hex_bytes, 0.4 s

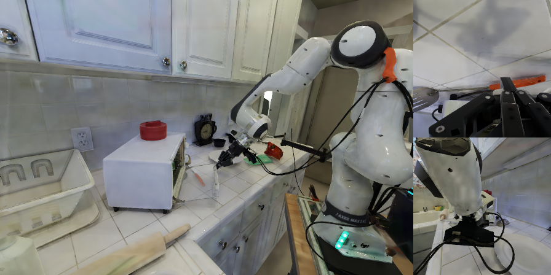R 74 397 754, -67 74 -11, 17 0 -99, 0. Camera 448, 2 30 95, 100 -6 0

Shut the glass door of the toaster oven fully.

43D7877F47F67E67FCFEB
